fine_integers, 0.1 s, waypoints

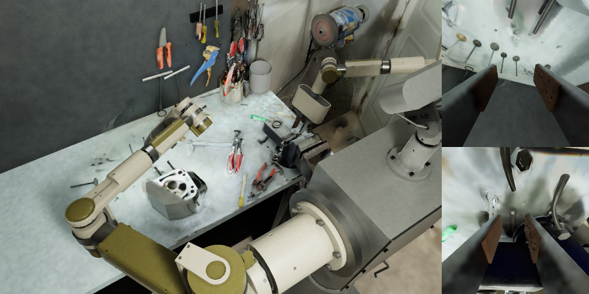R 498 -289 55, -2 24 -97, -100 -6 1, 31. L 612 284 191, 44 25 -86, -47 88 1, 49. Camera -121 442 1069, 54 -31 -78, -50 -86 0
49764,-28871,5532,-21535,20359,2734,3109,61182,28374,19104,-6311,25484,1887,4929

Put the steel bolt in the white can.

49764,-28871,5332,-21557,20273,2699,3020,59742,33844,21104,-6178,26328,1496,5542
